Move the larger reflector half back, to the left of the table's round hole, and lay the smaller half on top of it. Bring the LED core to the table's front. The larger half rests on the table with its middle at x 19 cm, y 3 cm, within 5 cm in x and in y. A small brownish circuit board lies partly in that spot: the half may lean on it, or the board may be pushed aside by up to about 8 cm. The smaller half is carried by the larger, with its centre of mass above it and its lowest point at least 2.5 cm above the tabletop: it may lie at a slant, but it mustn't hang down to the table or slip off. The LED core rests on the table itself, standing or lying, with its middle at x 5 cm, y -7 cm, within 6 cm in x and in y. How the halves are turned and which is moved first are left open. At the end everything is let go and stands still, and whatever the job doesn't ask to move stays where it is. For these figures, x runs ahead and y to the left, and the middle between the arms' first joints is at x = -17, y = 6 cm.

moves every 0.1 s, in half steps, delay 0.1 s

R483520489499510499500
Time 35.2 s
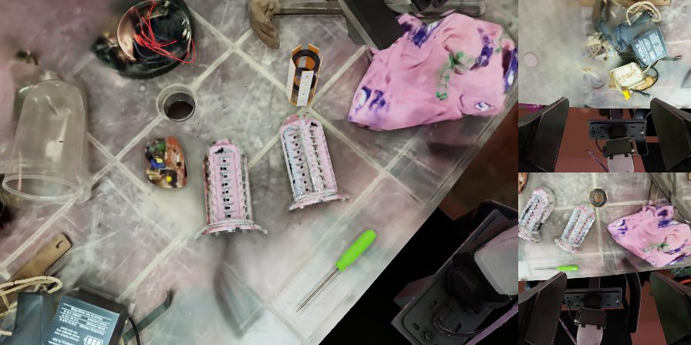C575 R528613322469590532571499570087 L431611224466587535571499570087

R464542476496520499500
R450556468496528499500
R463532478503530503500
R467522485509536506500
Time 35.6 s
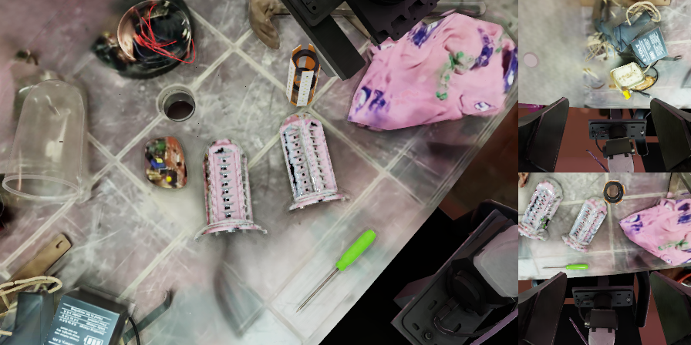C575 R521623317474593526573501569087 L431611224466587535571499570087

R464524485509540506500
R456536477506542503500
R463528484506536503500
R464532488506540503500
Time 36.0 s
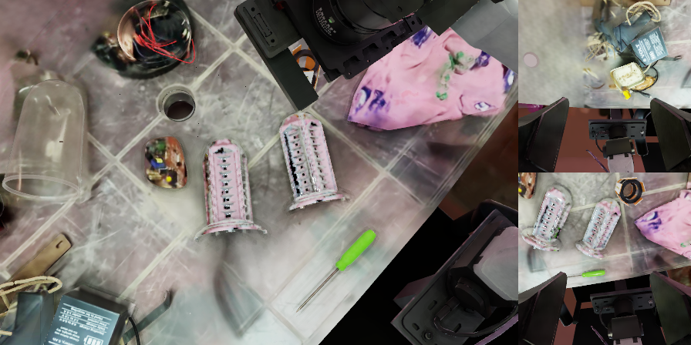C575 R514630311478593529582501558087 L431611224466587535571499570087

R460540486504542501500
R453554479501544499500
R462544488501536499500
R462548491501538499500
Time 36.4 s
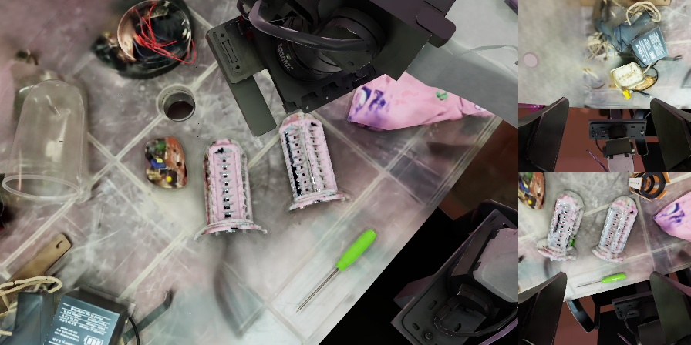C575 R507638306483594530589501545087 L431611224466587535571499570087

R459550488503540497500
R452560478503542497500
R462550485501536496500
R469554489503536497500
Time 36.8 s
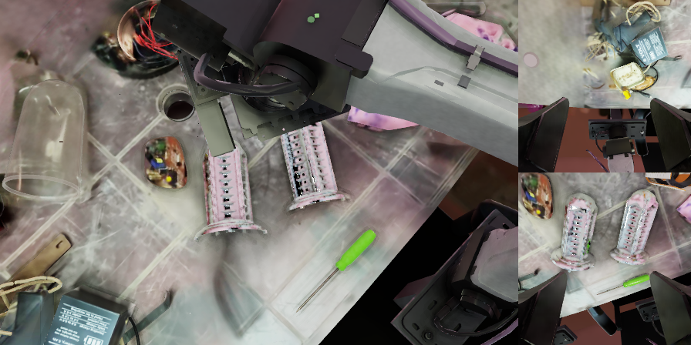C575 R500646301489595530595500533087 L431611224466587535571499570087

R469558492504536499500
R466568486503534497500
R472556489501528496500
R479550496504522499500
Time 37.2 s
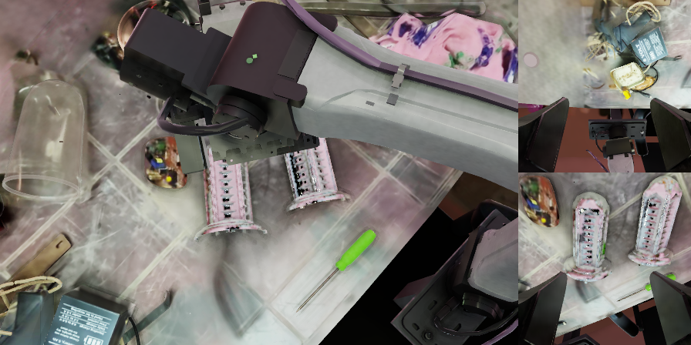C575 R495654299493595530598500521087 L431611224466587535571499570087

R486544500507516498500
R492544500506510497500
R492540500506508497500
R494534503506506497500
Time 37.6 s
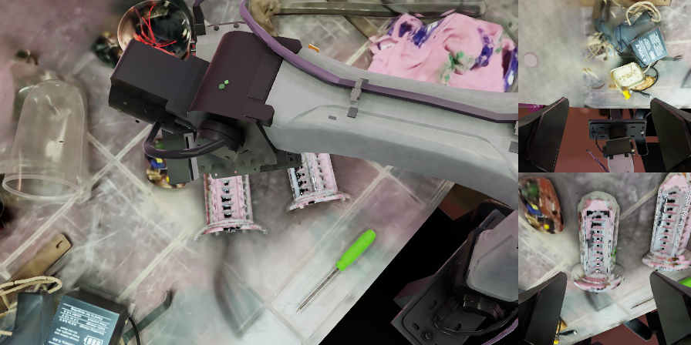C575 R492661297494595530599501516087 L431611224466587535571499570087

R497528503507506496500
R497524503507506496500
R500526503506506494500
R503526503506504494500
